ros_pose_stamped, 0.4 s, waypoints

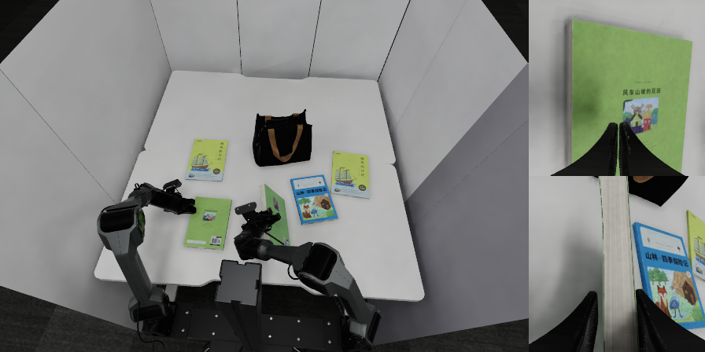R 351 -2 130, 80 -24 -56, 12 -84 52, 24. L 374 285 60, 19 -53 -82, 0 -84 55, 0. Camera -127 -21 1084, 56 3 -83, 8 -100 1
right_pose: {position: {x: 0.3510, y: -0.0025, z: 0.1300}, orientation: {x: 0.865, y: 0.173, z: 0.416, w: 0.219}}
right_gripper: {position: 0.0238}
left_pose: {position: {x: 0.3741, y: 0.2851, z: 0.0596}, orientation: {x: 0.954, y: 0.029, z: 0.091, w: 0.283}}
left_gripper: {position: 0.0000}

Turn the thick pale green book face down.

right_pose: {position: {x: 0.3513, y: 0.0130, z: 0.1172}, orientation: {x: 0.851, y: 0.184, z: 0.438, w: 0.225}}
right_gripper: {position: 0.0685}
